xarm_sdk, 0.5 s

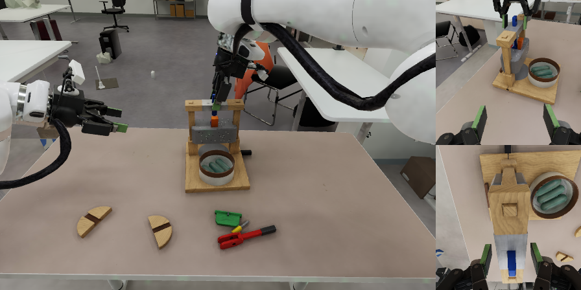R 591 -6 217, -3 26 -96, -100 -10 0, 55. L 472 239 220, 42 -80 -44, -89 -46 0, 81. Camera -78 -1 563, 79 -2 -61, -1 -100 3
right.set_servo_cartesian([590.9, -6.2, 216.8, 179.8, 15.2, -84.3])
right.set_gripper_position(571)
left.set_servo_cartesian([471.9, 238.6, 219.5, -179.6, -64.1, -62.9])
left.set_gripper_position(846)

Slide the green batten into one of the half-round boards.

right.set_servo_cartesian([591.4, -15.0, 269.1, 179.8, 15.2, -84.3])
right.set_gripper_position(566)
left.set_servo_cartesian([472.0, 238.7, 219.4, -179.5, -64.1, -62.9])
left.set_gripper_position(850)
